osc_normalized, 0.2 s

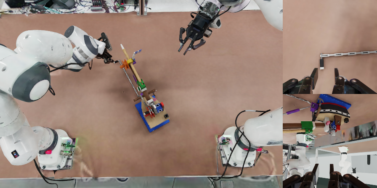R 371 -178 374, -73 56 -40, -60 -80 -2, 22. L 513 218 85, 14 -41 -90, -92 -38 3, 32. Camera -85 18 1042, 34 0 -94, -1 -100 -1

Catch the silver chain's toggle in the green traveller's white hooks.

[0.000, 0.000, 0.000, 0.000, 0.000, 0.000, 0.50, 0.000, 0.000, 0.000, 0.000, 0.002, -0.007, 0.25]
